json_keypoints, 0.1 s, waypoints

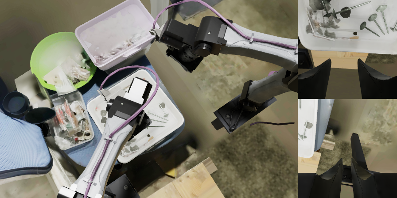R 210 -163 181, 25 6 -97, 31 -95 2, 14. L 133 85 132, 9 0 -100, 6 -100 0, 45. Camera 15 117 1022, 20 -13 -97, -56 -83 0
{"right": {"points": [180.1, -169.4, 296.9, 204.4, -146.5, 180.4, 214.9, -178.7, 181.2]}, "left": {"points": [122.3, 84.8, 251.1, 135.3, 52.6, 131.8, 131.4, 117.2, 131.5]}}

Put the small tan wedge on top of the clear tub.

{"right": {"points": [185.2, -200.5, 328.2, 219.3, -175.9, 214.5, 228.8, -208.9, 215.4]}, "left": {"points": [102.0, 57.7, 185.3, 110.8, 27.5, 65.0, 102.9, 91.5, 65.7]}}
